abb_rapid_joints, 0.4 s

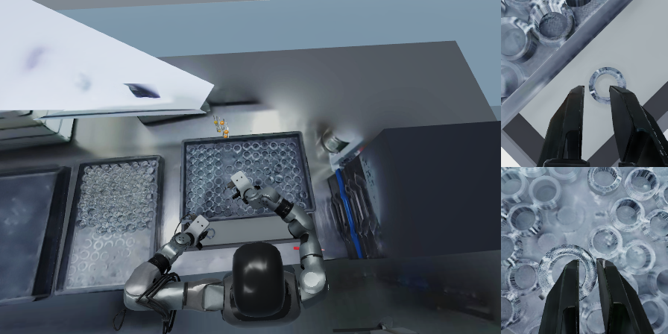R joints -82 -15 43 25 84 61 -34, 361 55 100, 50 35 -79, 55 -83 -2, 12. L joints -20 111 -44 -32 -76 15 -10, 203 200 63, 36 -37 -85, -69 -72 2, 19. Camera 73 33 1053, 37 -2 -93, -5 -100 1
T_ROB_R: MoveAbsJ [-82.2,-14.8,42.5,24.7,83.7,60.7,-33.6], vmax, fine, tool0;
T_ROB_R: g_MoveTo 11.7;
T_ROB_L: MoveAbsJ [-20.2,110.6,-43.8,-31.7,-75.5,15.4,-9.9], vmax, fine, tool0;
T_ROB_L: g_MoveTo 18.8;

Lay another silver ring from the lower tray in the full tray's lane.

T_ROB_R: MoveAbsJ [-87.1,-9.0,46.1,36.1,77.5,56.1,-26.5], vmax, fine, tool0;
T_ROB_R: g_MoveTo 0.0;
T_ROB_L: MoveAbsJ [-20.2,110.6,-43.8,-31.7,-75.4,15.4,-9.8], vmax, fine, tool0;
T_ROB_L: g_MoveTo 19.3;
